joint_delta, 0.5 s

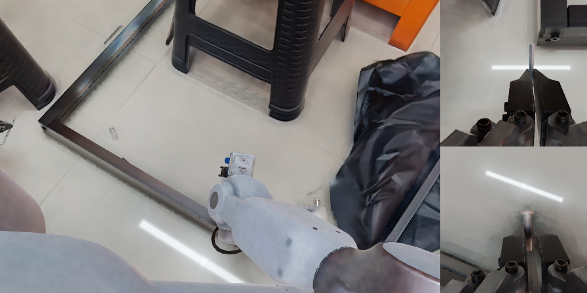R joints -12 51 -84 86 92 -15 23, 348 -125 12, 22 24 -95, 50 -86 -10, 7. L joints 94 -18 19 -112 -70 -17 -39, 177 349 101, 52 6 -85, 11 -99 0, 3. Camera 83 -309 951, 35 27 -89, 61 -79 0

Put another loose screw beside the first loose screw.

R556381512677509449556493 L500500500500500500500497
